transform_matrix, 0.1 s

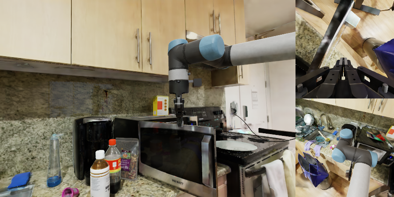R 477 -32 231, 2 -4 -100, -26 96 -5, 1. Camera 308 526 296, 48 -88 5, -88 -48 -2
matrix: -0.965 -0.260 0.020 0.477 -0.261 0.964 -0.042 -0.032 -0.008 -0.045 -0.999 0.231; gripper: 0.001

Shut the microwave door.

matrix: -0.965 -0.261 0.012 0.469 -0.261 0.965 -0.032 -0.065 -0.003 -0.034 -0.999 0.213
